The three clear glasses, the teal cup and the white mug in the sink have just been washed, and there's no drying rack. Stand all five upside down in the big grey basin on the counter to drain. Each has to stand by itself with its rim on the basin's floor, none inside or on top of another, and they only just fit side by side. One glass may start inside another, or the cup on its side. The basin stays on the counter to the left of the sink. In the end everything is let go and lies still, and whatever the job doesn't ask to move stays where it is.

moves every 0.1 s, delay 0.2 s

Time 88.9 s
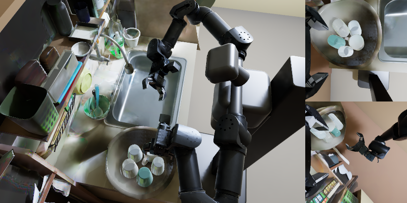C558 R501730395479500402432428514107e557696507 L509752331498600497598502481107e549704268

hold
hold
hold
hold
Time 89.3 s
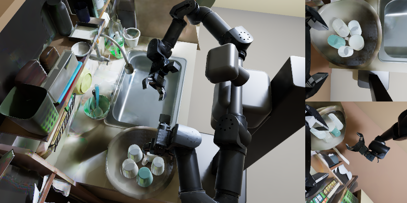C558 R501730395479500402432428514107e557696507 L509752331498600497598502481107e549704268

hold
hold
hold
hold
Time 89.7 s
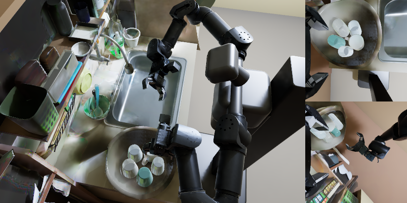C558 R501730395479500402432428514107e557696507 L509752331498600497598502481107e549704268

done
